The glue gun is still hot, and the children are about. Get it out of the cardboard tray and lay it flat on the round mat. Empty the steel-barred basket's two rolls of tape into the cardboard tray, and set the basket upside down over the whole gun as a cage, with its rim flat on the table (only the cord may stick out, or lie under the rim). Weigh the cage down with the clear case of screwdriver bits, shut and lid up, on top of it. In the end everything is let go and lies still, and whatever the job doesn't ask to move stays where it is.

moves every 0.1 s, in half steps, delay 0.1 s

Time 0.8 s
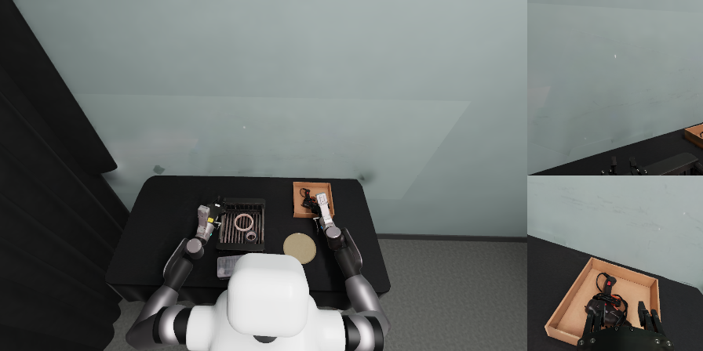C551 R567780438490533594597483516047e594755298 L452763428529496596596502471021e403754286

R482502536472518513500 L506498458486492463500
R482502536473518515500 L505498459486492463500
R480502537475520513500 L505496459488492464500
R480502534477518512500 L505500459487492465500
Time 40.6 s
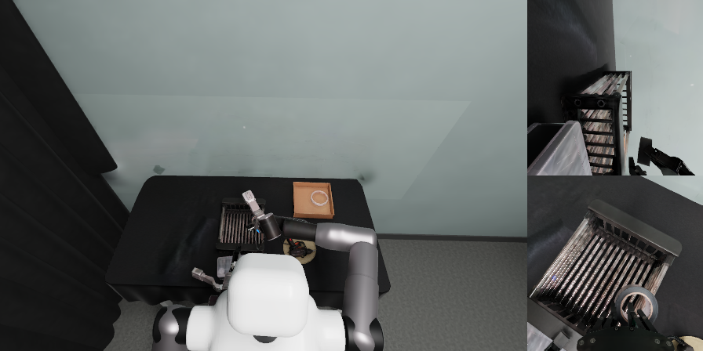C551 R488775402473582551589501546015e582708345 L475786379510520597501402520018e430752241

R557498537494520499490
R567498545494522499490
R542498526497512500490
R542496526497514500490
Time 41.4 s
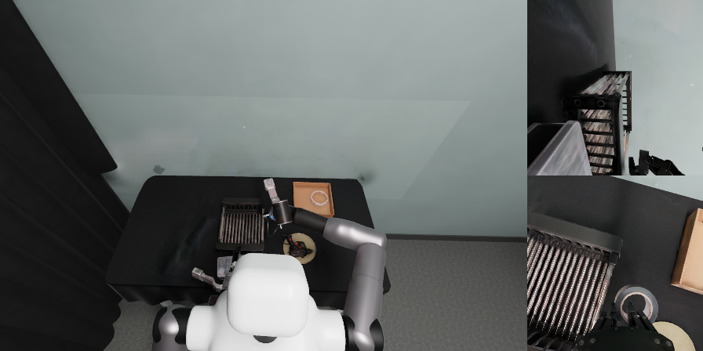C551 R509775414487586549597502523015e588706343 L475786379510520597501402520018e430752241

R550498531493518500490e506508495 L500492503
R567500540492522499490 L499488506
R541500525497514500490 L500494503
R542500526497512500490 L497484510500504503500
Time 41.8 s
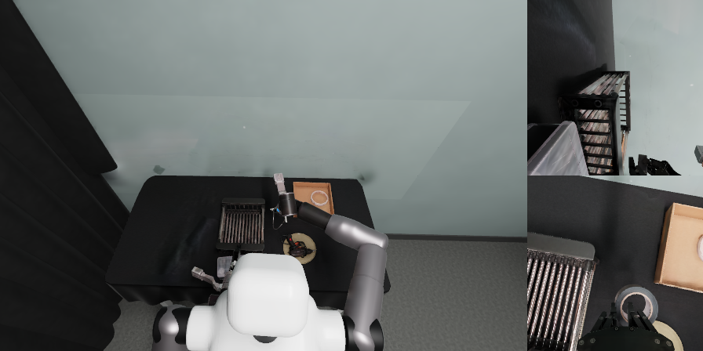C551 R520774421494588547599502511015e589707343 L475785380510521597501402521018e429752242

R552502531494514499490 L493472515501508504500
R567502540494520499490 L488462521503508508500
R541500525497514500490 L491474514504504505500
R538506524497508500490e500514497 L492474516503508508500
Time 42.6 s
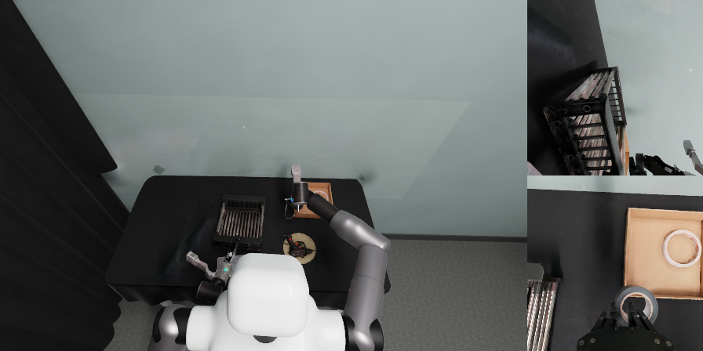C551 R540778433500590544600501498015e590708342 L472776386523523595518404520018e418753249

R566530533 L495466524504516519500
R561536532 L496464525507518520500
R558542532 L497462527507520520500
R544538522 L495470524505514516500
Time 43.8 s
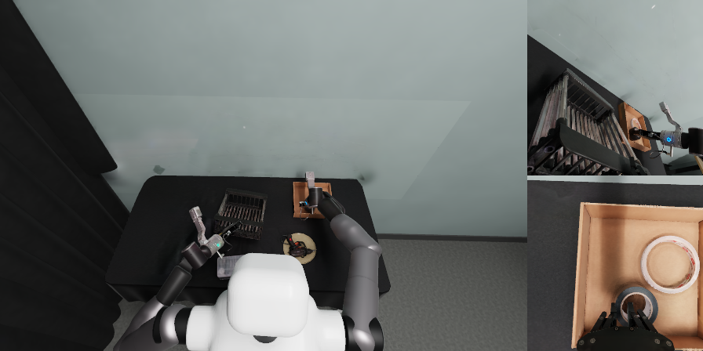C551 R557802443501590544600501497015e584715343 L476761397548535580565424494020e397750278

R494510499 L517472517507522527500
R494504499 L519474516509524526500
R497502500500500500514 L518476514509524526500
R497502500500500500508 L518478511510524527500
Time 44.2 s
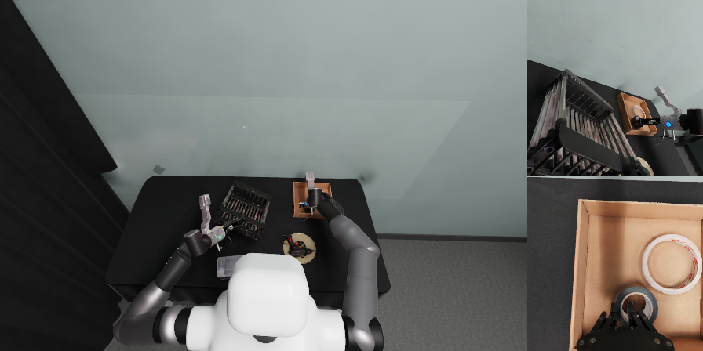C551 R557803443501590543600501497015e583717342 L481757400555543572577440477020e394746292

R497502500500500500506 L517480510512524526500
L517482510512524523500
R499494498 L516486505512526523500
R499486498 L515488504512526523500
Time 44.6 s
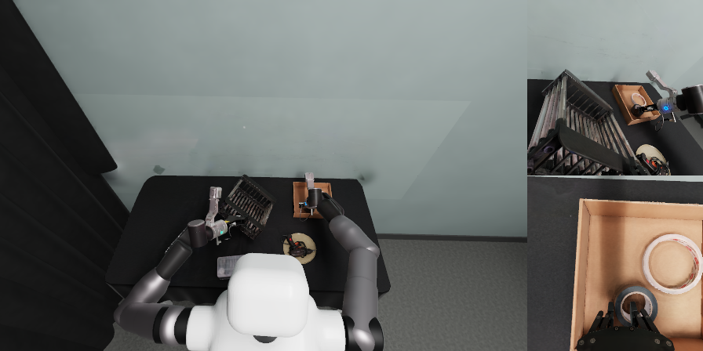C551 R557803443501590543600501497023e583717342 L484755400558548566581455461020e393743301

R499466496 L517490500512524523500
R501448494 L518492497512524523500
R504432492 L520494493514522522500
R508426487 L518496491514520522500
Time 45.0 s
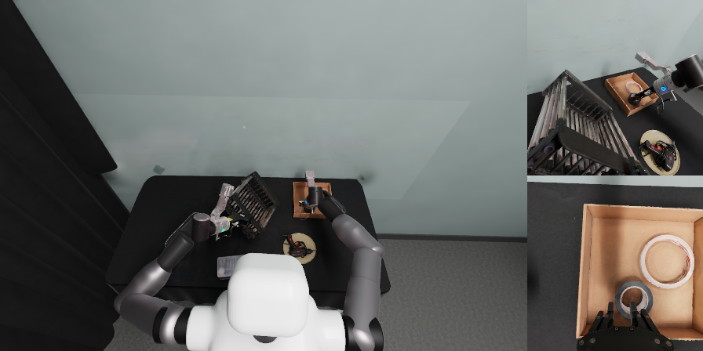C551 R557795441501590543600500497023e588714341 L487755399561554559578476442020e392738308

R508444491 L516496491509514516500e488468524
R522452489507494502493 L516494491509516516500e487464527
R537450480510490503493 L516492491513518521500
R545456484508494501495 L517492493511516515500
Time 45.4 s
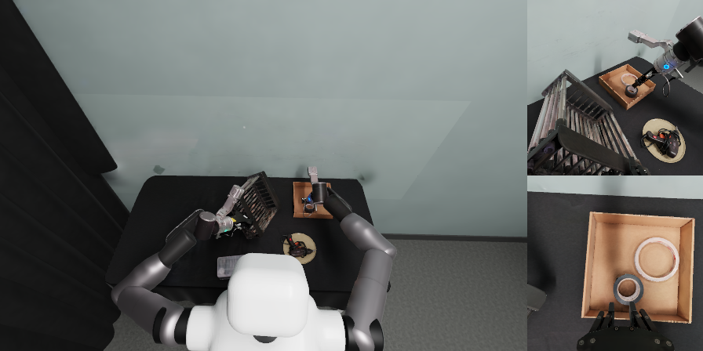C551 R561784438498589546600502501017e598710337 L489755397559559555573491432020e391733314

R549466486510492500500 L521488495509516513500
R554472483514488502500 L519488496509516516500e499466533
R572474480514488502500 L522484496509516516500e500460537
R572476477511488502500 L521484502509516516500
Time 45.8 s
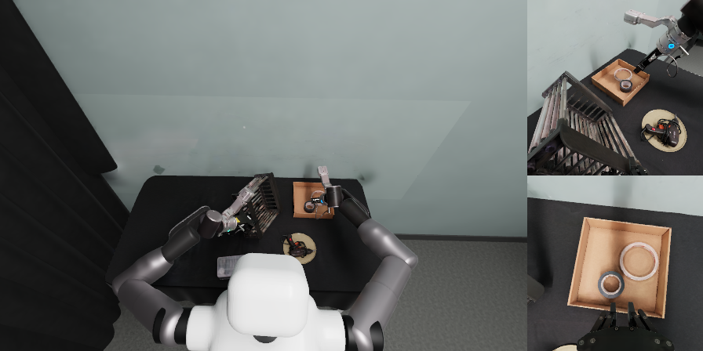C551 R571778435493584553600503509016e610708328 L493754395559562552565502424020e392728319

R571478478511488502500e555496440 L521484505510516517500
R572476480514490502500e551496438 L524484505509516516500
R571478475514490502500 L524484502509516516500e507452540
R572478477514488502500 L522486503509516516500e507444540
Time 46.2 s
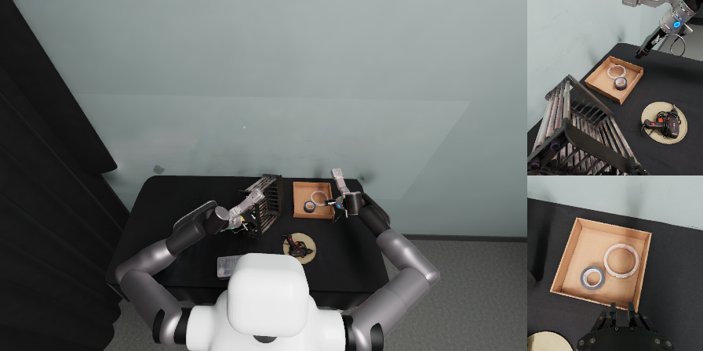C551 R584773431486579560598503519016e620705317 L497752395557566549555513417020e394722326

R572478477512488503500 L519486506510516517500
R573478478512488503500 L519488506510516517500
R573476478514488502500 L524490499507518517500
R573478478513490501500 L523490498507518517500e515444534
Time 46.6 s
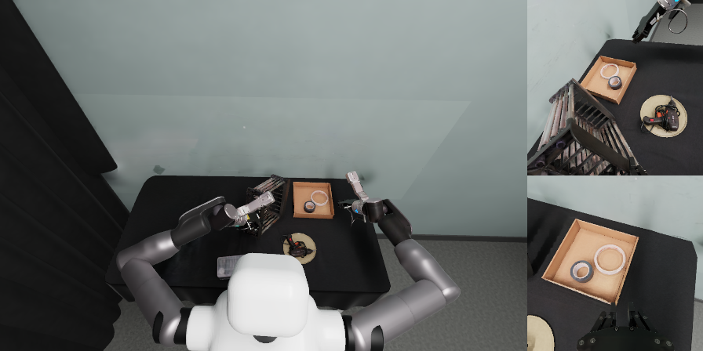C551 R595769428479573565596503528016e626703307 L501751395555570546543524413020e396714333

R575478477513490501500 L524490499510518520500e518434534
R573476478514488502500 L524490499512520523500
R560484483511494502500 L522492499509516516500
R543492488506498501500 L524494495509518516500
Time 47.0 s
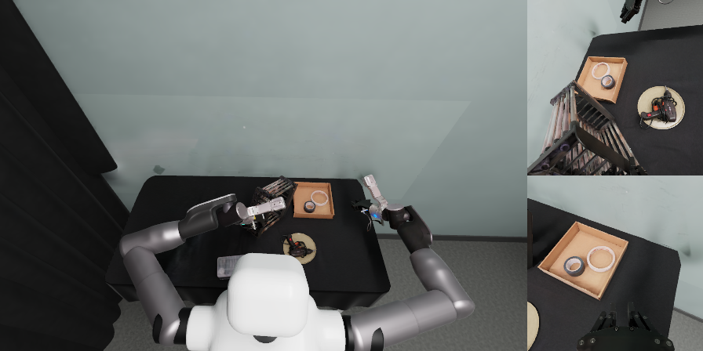C551 R610763423472565571593501536016e630700299 L505750394550575543526535410020e401702340

R529494489503494500500 L528494494511522522500e533430528
R522496493 L533496491511526525500e542414531
R513498498 L528496494512526526500
L524498495512526526500
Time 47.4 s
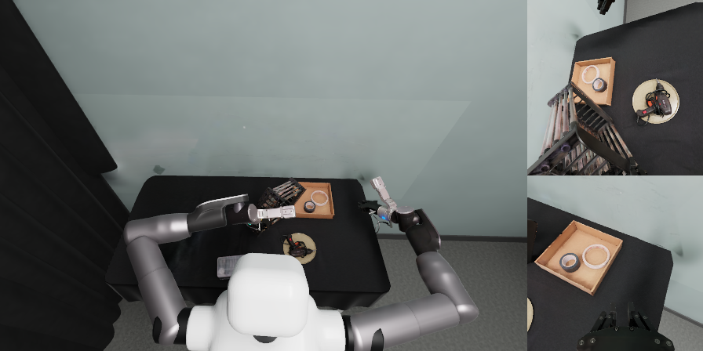C551 R613763422470564571592501539016e630700297 L510749392546579541508542410020e406692344

L522498493511528525500
L520496493509528523500
L516492495509526523500e541424502
L514482495511528522500e535424494
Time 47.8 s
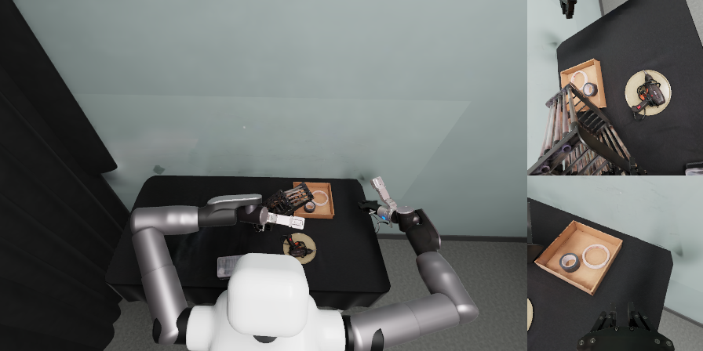C551 R613763422470564571592501539016e630700297 L514750390539584537482547413020e414679347

L507474500513530521500
L503468500512530516500
L499466498510530517500
L494462499510532517500
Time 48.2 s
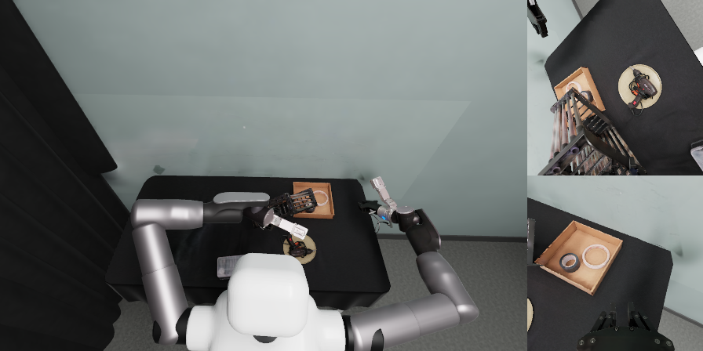C551 R613763422470564571592501539016e630700297 L516744388535587534455548425019e419666344

L493460500511534515500
L491460502509532513500
L490458507509528513500
L492472503506518508500
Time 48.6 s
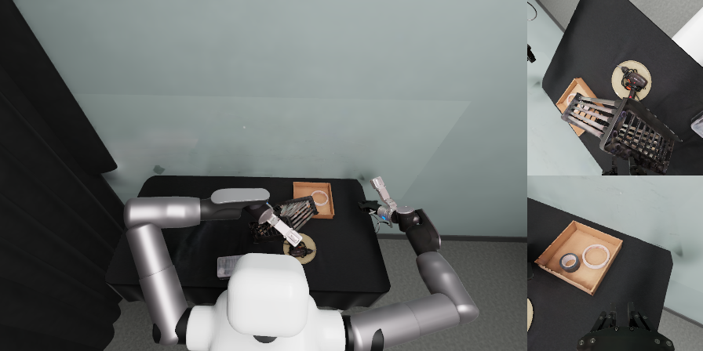C551 R613763422470564571592501539016e630700297 L514737387534589531433546441018e419659340

L494478505505512506500
L494482502502512506500
L498480504504510505500
L498482504502508503500
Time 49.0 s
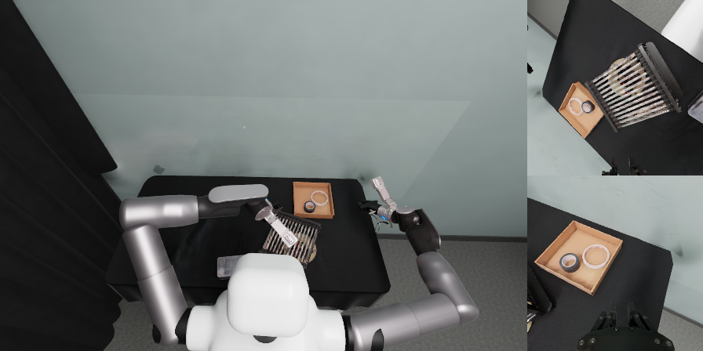C551 R613763422470564571592501539016e630700297 L513733387533589530427544449018e418656338

L497486502502508503500
L498484504503506500500
L497484502501504502500
L498486501
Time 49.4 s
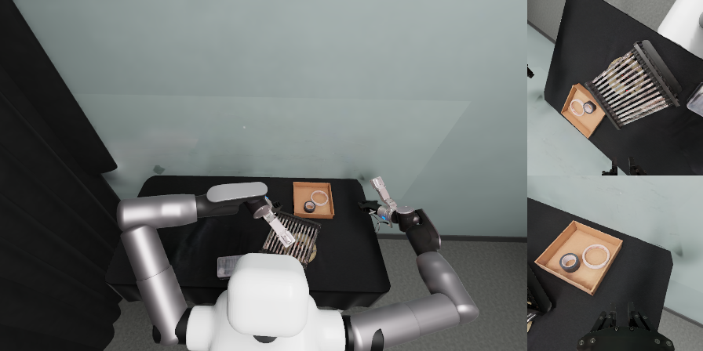C551 R613763422470564571592501539016e630700297 L513731387533590530424544452018e418654337

L502490503
L501496502
hold
hold
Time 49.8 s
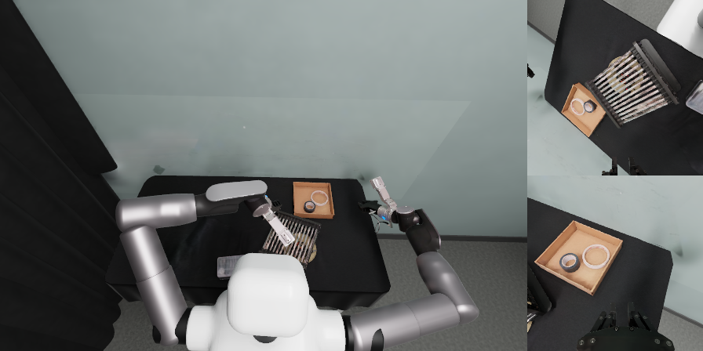C551 R613763422470564571592501539016e630699296 L512730387532590530423543453018e418654337

R494502492499498498500 L501508502496500498500
R488502484498494497500 L498514504493498498500
R474504465494484495540 L492532509484492495540
R464506447491478492540 L489546513477488492540
R459506441490476490533 L485556516474486492531
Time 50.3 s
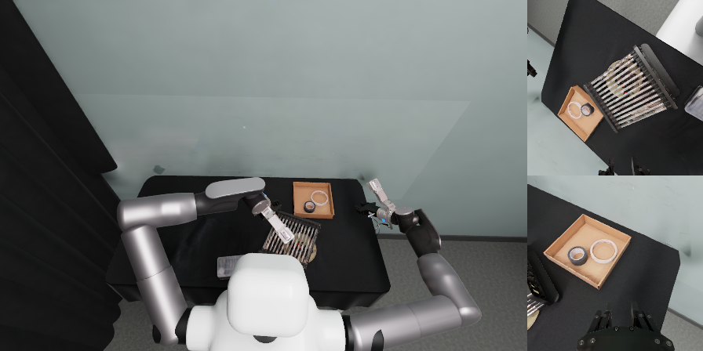C551 R609763417466567566589499546037e631699294 L512733388534591524426542447038e417657338

R456506440487476489514 L485556516473486490513
R467504455490480493500 L487544512478490494500
R465504456491480492500 L488544514478490494500
R463506446490478490500 L489548513474488492500
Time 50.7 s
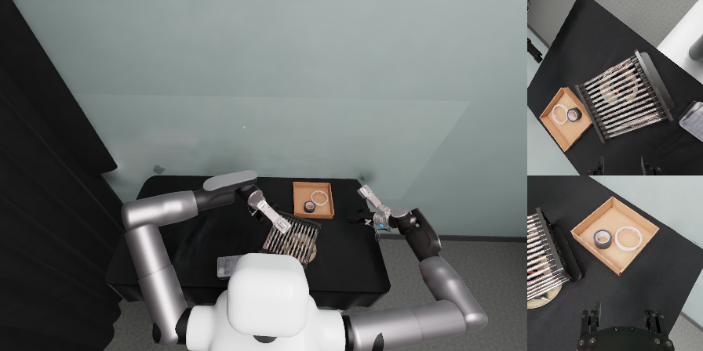C551 R601765405461575553579497562060e632697290 L509744391538592510433535434059e416665343

R463504453492480493500 L488546514478488494500
R465506456492482493500 L488546514480488493500
R459510448489478491500 L488550514476488491500
R464506457491482494500 L487544512478488494500
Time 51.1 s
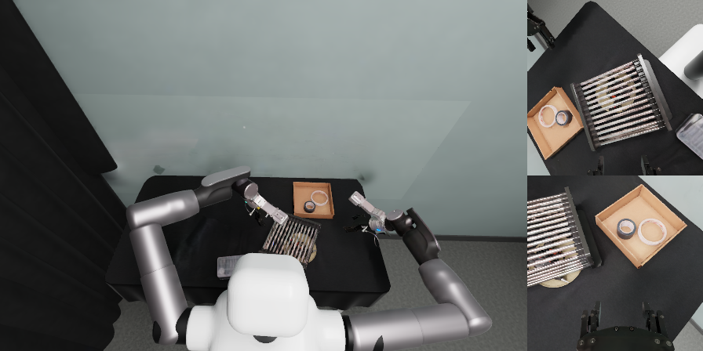C551 R593767394458581542568497574060e632696288 L507753393543590498441527424059e417672345

R460510465494484495500 L487544512479488495500
R450518462491484492500 L489550513475488493500
R453516470492486493500 L489546513478490494500
R448516476495486496500 L489546513480490493500
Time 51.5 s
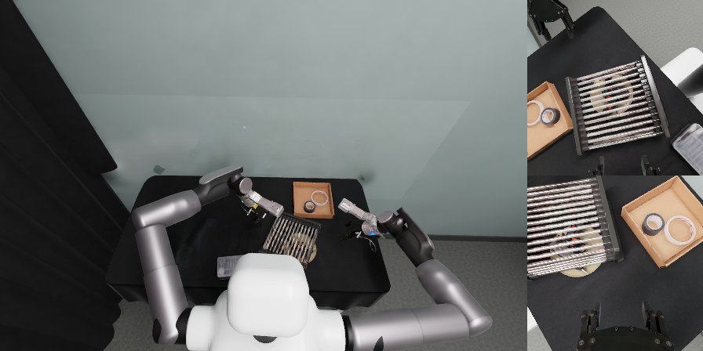C551 R586769388458584534560498580060e632696289 L505760395547588489447518417059e417678348

R443522473494486495500 L491548511477488492500
R447522475495486496500 L491546511481490494500
R447522475495486496500 L494550512484492495500
R448524476494488495500 L497552510484492495500
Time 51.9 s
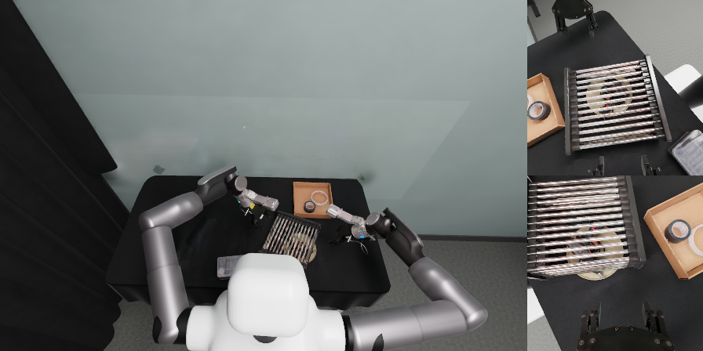C551 R575773383459587527552499585060e632697292 L503769397553582480454508412059e420687350

R445522476494488495500 L496552508485492496500
R456518480495490496500 L500544507489494498500
R465516483496492498500 L502538506493496498500
R473514487498492497500 L502532503493498498500
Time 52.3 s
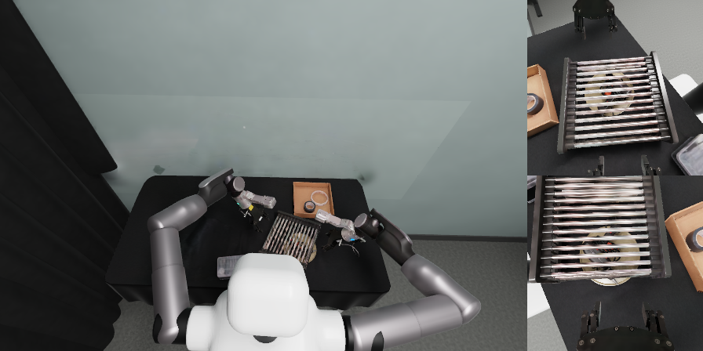C551 R566777379459589521546500589060e631698296 L503778399555580475458502409059e424694352

R477510489498494497500 L500526503494498499500e518508504
R480508490e497514510 L502520503e516502505
R484506492499496498500e498514507 L499516506500498500500
R484508492 L501514504
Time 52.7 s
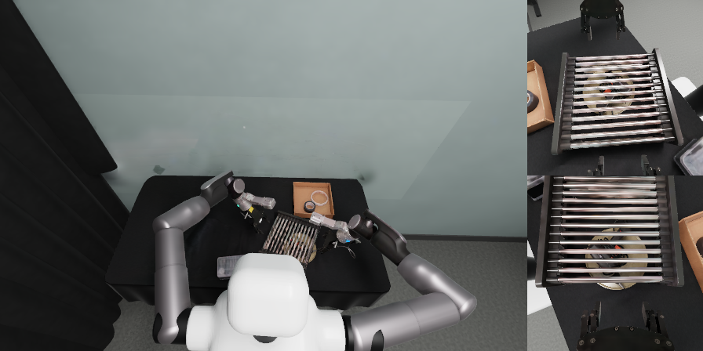C551 R563778377460590519543500590060e630699298 L503782399556579474458499409059e427696353

R484506495497496500500 L500516503497498500500
R485506493 L502516503
R488506497 L501514502497498500500
R493504498 L502508499
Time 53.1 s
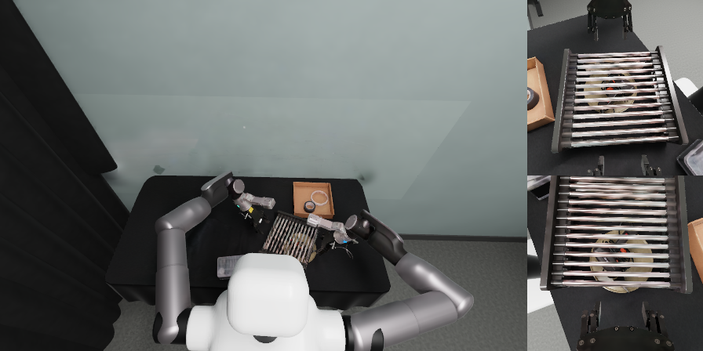C551 R560779376460590517541501591060e630700299 L503784400557578474459498409059e428698353

R496502498 Le507494502
Le507492502
L498502504
L501500504
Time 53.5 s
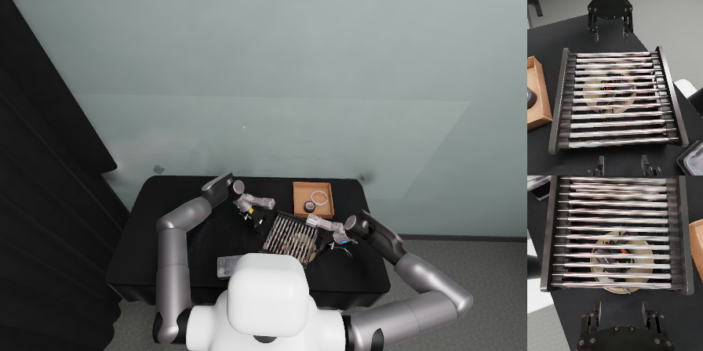C551 R560779376460590517541501591060e630700299 L503785399557578473460498409059e429697353

hold
hold
hold
hold
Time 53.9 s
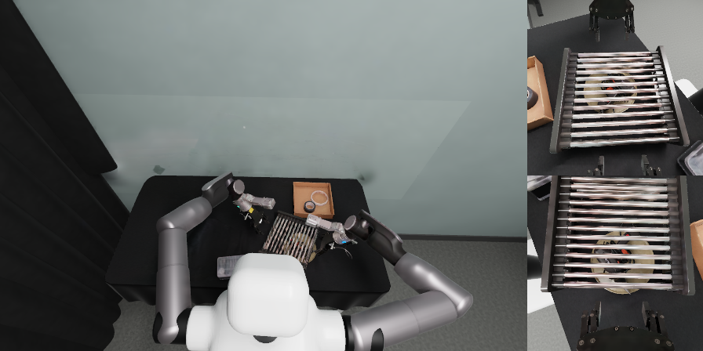C551 R560779376460590517541501591060e630700299 L503785400557578473460498408059e429697353

hold
hold
R500506500 L500506500
R500512500 L502512499
R499526498499498498500 L505528496
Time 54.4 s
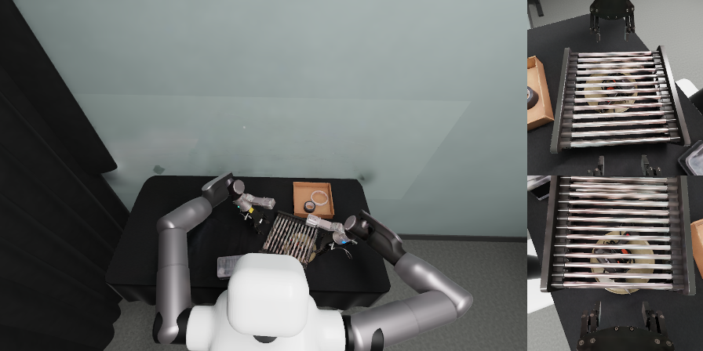C551 R560780376460590517541501591060e629700299 L503785400557578473460498408059e429698353

R499538498 L505540494502500499500
R497542500 L507544492
R497538500502500499500 L507538490
R497524500 L505526494
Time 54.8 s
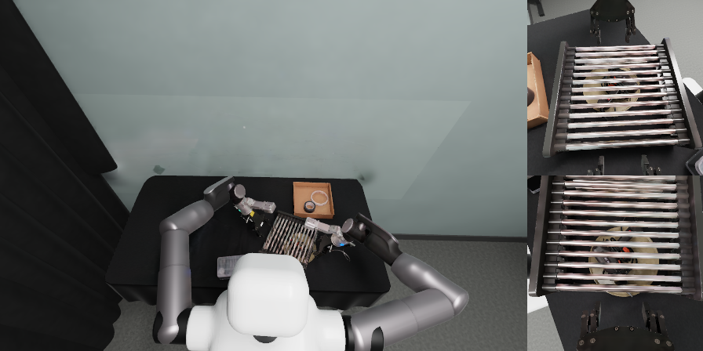C551 R559787376461591517541501591060e629702301 L505792399558578474460499408059e431701353

R494516499 L507518492
R491514504 L511514495
R492510503 L510510493
R491506504 L508506494
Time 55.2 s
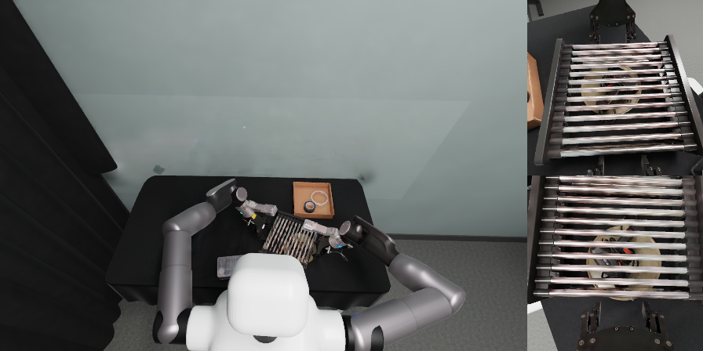C551 R558790376461591517541500591060e628703302 L507795398558577474460499408059e432703353

R489504505 L508504494
R486502505 L511502492
R486500505 L512502489e507490502
R486498505 L513500491e507488502
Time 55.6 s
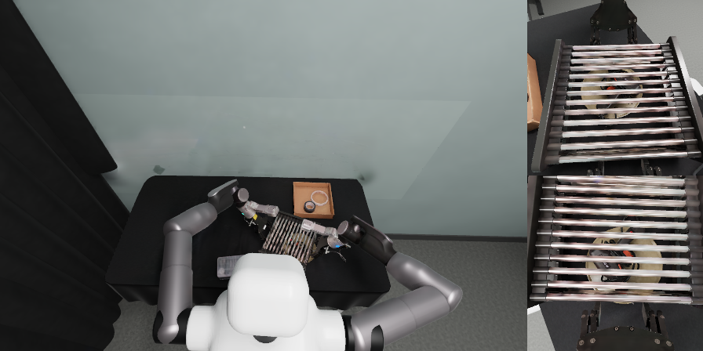C551 R557792377462591517541501591060e627704304 L508796398558578475461499408059e433703353

R485498506 L515498489
R485496506 L516496488
R484494505 L518496487
R485494503 L518496487
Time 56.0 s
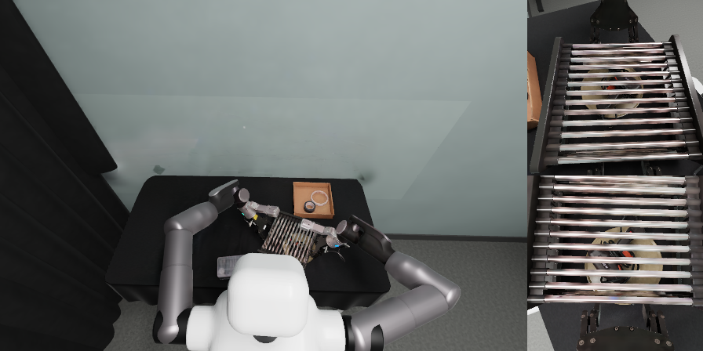C551 R556792377462591516542501591061e627705305 L508796398556579475461499408060e434702354

R485494503 L518496487
R485494503 L518496487
R485494503 L518496487
R485494503 L518496487
R485494503 L518496487
R485494503 L518496487
R485494503 L518496487
R485494503 L518496487
R485494503 L518496487
R485494503 L518496487
R485494503 L518496487
R485494503 L518496487
R485494503 L518496487
R484494505 L519496486
R484492505 L519492486
R484492505 L521490485
R484486502504496505500 L521482485499502498500
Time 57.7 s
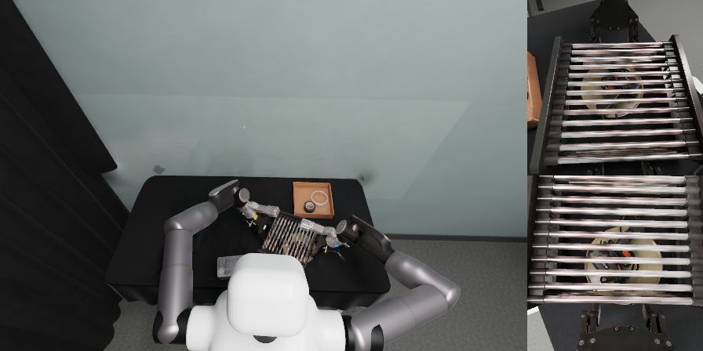C551 R556792377463591516542501591061e627705305 L508796398556579476461499408060e433701354

R485482503505496506500 L524474485
R487476502506496508500 L525468487500504500500
R487474502504496509500 L525464487500502500500
R488470504505496511500 L525462484503502500500
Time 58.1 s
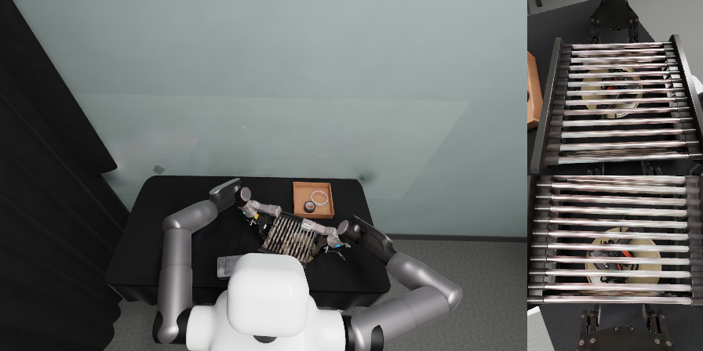C551 R557791377461590517542501591061e628704303 L508793398554581476461499408060e433698354

R488466507507496510500 L525460484503502500500
R490466507507492510500 L525460479500500500500
R492466509505490511500 L526462478500496500500
R499472513504484509500 L529468472499488498500
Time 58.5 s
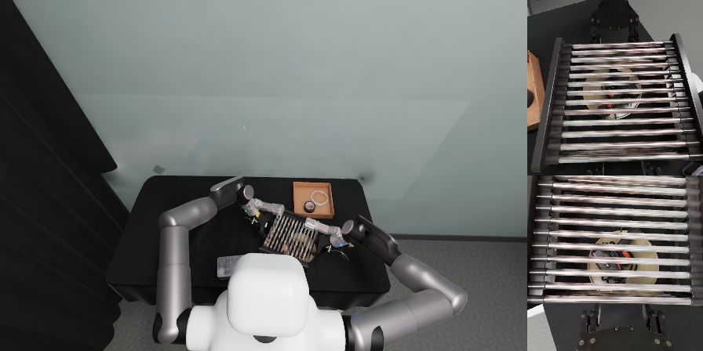C551 R558787377456588517539501592061e629703301 L509787397550584480464499407060e430692353

R503476518505478506500 L532472466499484496500
R505482521504474505500 L533478461498480494500
R505484521502470503500 L534482458498478494500
R503486520502468503500 L535482457498476494500
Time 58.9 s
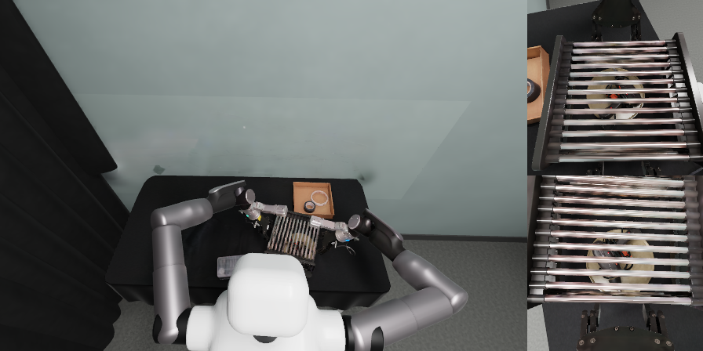C551 R562785380453587512526501596061e628702303 L511786393552584488478499402060e426688352

R503488520502468503500 L535482460499476496500
R500490520502470503500 L538482460501478494500
R500492520501470504500 L538482460500478493500
R496494518501470504500 L538484460500476493500
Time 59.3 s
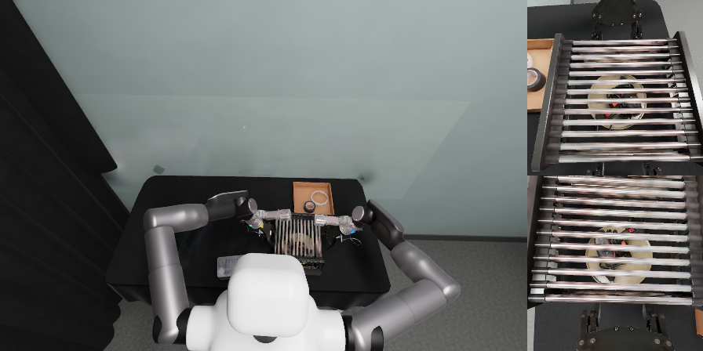C551 R567784384451587501504501600061e625703310 L514785386553585499500499400060e420688350

R496494518502470503500 L538486464500476493500
R495496516500472503500 L538488464500480493500
R492498516500472503500 L539488469501480494500
R489506513501478504500 L534494475501484494500
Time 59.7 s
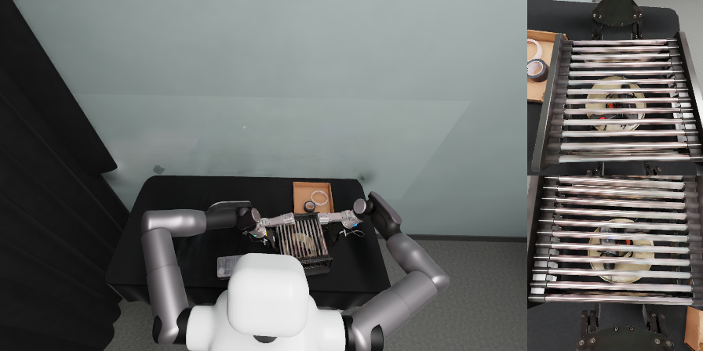C551 R570785387452587493488501599061e621703316 L517786380553584508516499401060e417690350

R487512509501482504500e478492534 L531500482501490494500
R484522505500490503500e482490526 L525510489501496494500
R484524502501494502500 L522514496501500494500
R482514499 L520506500501500494500
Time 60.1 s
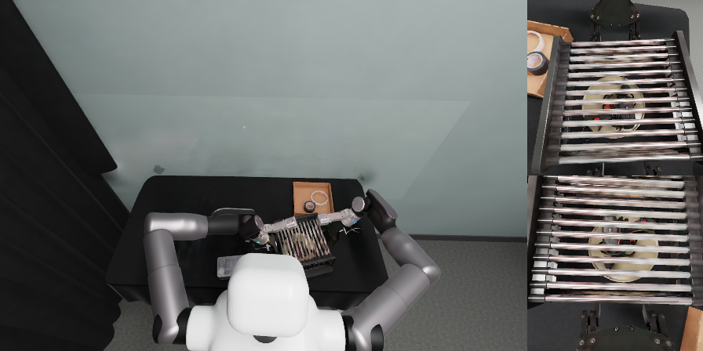C551 R571789388453587489480501598061e617703322 L519790377552585511523499403060e418694350

R482512499 L519506499
R480512500 L518506501502500493500
R480512500e489492515 L518504501502502493500
R480510500e489488515 L518500501
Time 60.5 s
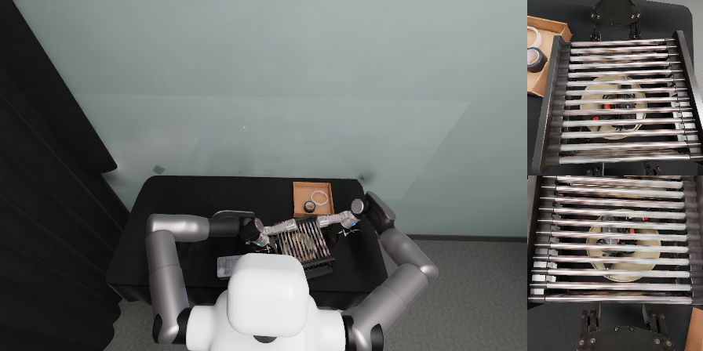C551 R571793388452587490480501598061e616704323 L519794377552584512523499403060e419696350

R483506500 L520498500
R480502500 L519496499
R480502500 L517498500
R480506500 L518500501
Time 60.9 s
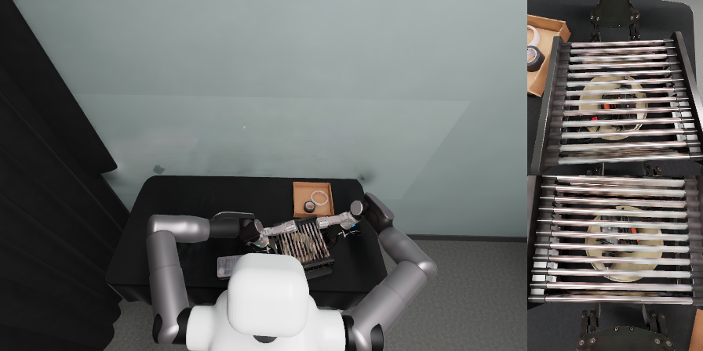C551 R571795388453587490480501598061e616703324 L520796377553584512523499403060e419697350

R479504498 L517498500
R478502497501496504500e491490511 L516496501e500514500
R476498498501494504500e491490511 L514496499
R476494498498494504500 L513496498
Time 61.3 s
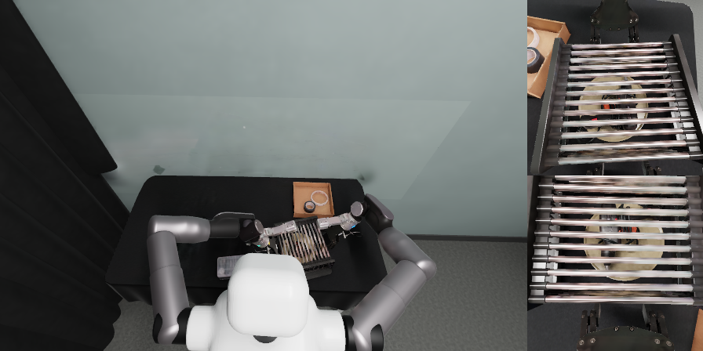C551 R572797389453588490480501598061e615703324 L520796377553584512522500402060e419698350

R474494499499496506500 L512496499
R474494499501496504500 L512496499
R473494497501496504500 L512496499
R473494497501496504500 L512496499
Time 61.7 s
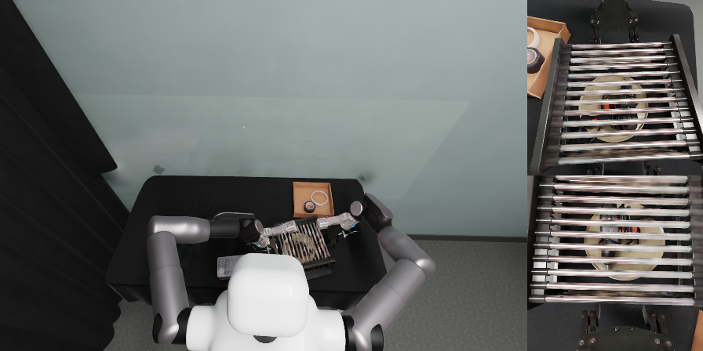C551 R572797389453588489480501598061e614702325 L520796377554584512522500403060e419699350

R473494497500496507500 L512496499
R473494497500496507500 L512496499
R473494497499496506500 L512496499
R473494497501496504500 L512496499
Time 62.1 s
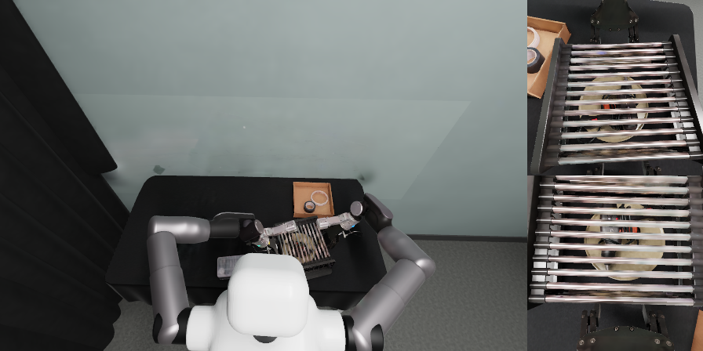C551 R572797389453588489479501598061e614702325 L520796377554584512522500403060e419699350

R473494497501498504500 L512496499
R473494497499496506500 L512496499
R473494497500496507500 L512496499
R473494497500496507500 L512496499
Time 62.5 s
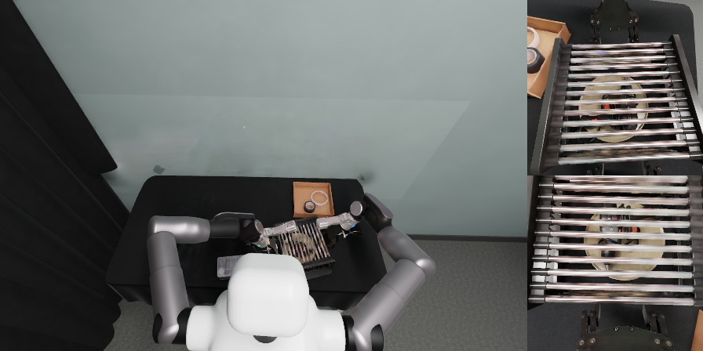C551 R572797389453588489480501598061e614702325 L520796377554584512522499403060e419699350

R473494497501496504500 L512496499
R473494497501496504500 L512496499
R476494498499496506500 L510496497
R479494498500496507500 L509496498
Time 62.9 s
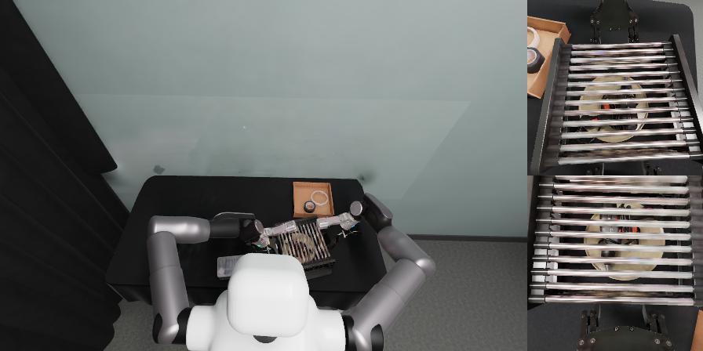C551 R572797389453588489480501598061e614702325 L520796377554584512522499403060e419699350

R484494499502496506500 L505498496
R491494502 L502498496
R500494503 L492496496
R509494506 L484496492
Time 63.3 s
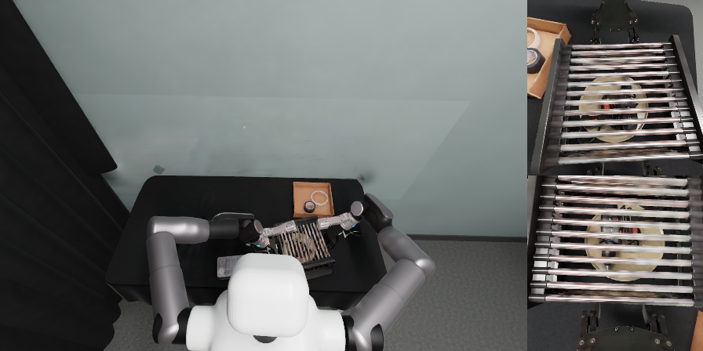C551 R572796389452587489478500598061e614702326 L520796377555583512522500403060e417699350

R515482507e498482507 L477486492
R518472504e501474504 L476480491
R518448507 L481460494
R514428505 L485446493
